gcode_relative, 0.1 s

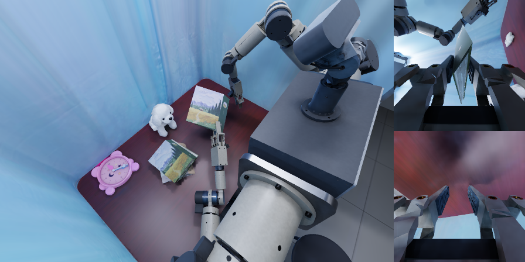R 327 -363 54, -33 -9 -94, 81 -54 -23, 35. L 289 -48 199, 63 -70 33, 41 -6 -91, 22. Camera 76 353 821, 35 -43 -83, -77 -64 0

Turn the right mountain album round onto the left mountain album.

T1 G91 G1 X0.0 Y0.0 Z0.0 A-0.1 B-0.1 C0.1 S54.6
T2 G91 G1 X-2.0 Y4.0 Z15.4 A-2.3 B-4.4 C-1.0 S0.0
